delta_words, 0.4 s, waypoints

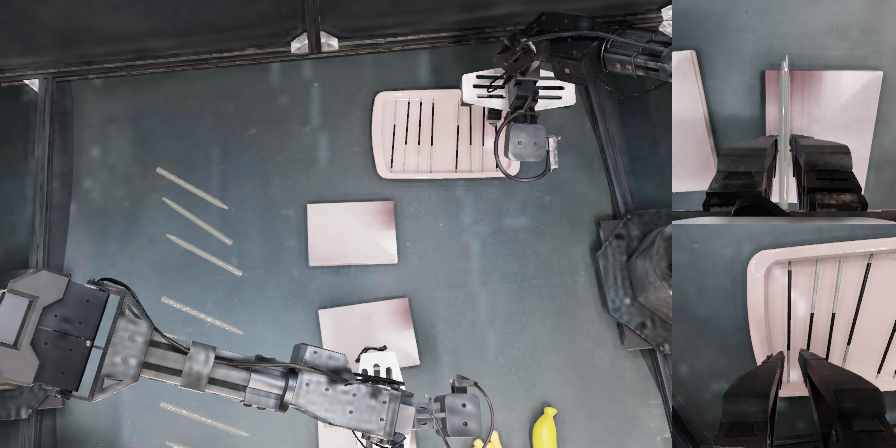R 234 897 468, 0 100 0, -100 0 4, 9. L 37 906 36, 1 100 1, 6 1 -100, 7. Camera 937, -1 95 32, 100 1 0

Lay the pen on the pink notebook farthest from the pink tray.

R right 0 tipaway 0 close 1 L left 3 down 7 near 2 tipleft 1 close 7
